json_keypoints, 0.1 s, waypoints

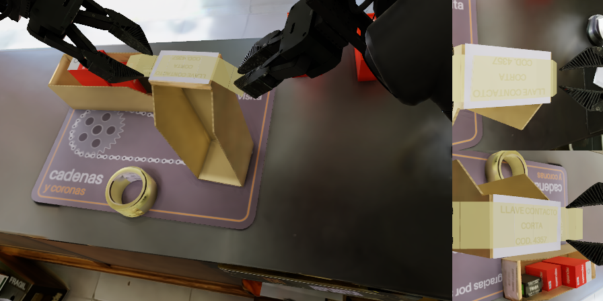R 480 -87 288, 11 75 -65, 99 -15 0, 21. L 502 76 306, -9 -64 -77, -99 13 0, 41. Camera 151 -203 696, 43 27 -86, 12 -96 -24
{"right": {"points": [466.8, -177.4, 365.6, 460.2, -84.1, 287.8, 500.7, -90.1, 287.9]}, "left": {"points": [512.8, 152.4, 398.4, 471.9, 80.0, 306.6, 532.6, 71.9, 306.4]}}

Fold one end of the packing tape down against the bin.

{"right": {"points": [468.6, -160.5, 355.9, 462.1, -68.1, 277.0, 501.6, -73.7, 277.3]}, "left": {"points": [512.1, 152.5, 398.6, 473.9, 80.0, 306.5, 530.0, 72.5, 306.5]}}
